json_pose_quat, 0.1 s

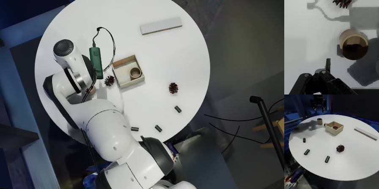R 632 128 123, 1 3 -100, -97 25 0, 73. Camera 203 19 1212, 23 -10 -97, -38 -92 0
{"arm": {"position": [0.632, 0.128, 0.123], "rotation": [0.011, -0.611, 0.791, 0.009], "gripper": 0.073}}

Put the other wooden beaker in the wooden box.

{"arm": {"position": [0.642, 0.126, 0.119], "rotation": [-0.001, -0.611, 0.792, -0.003]}}
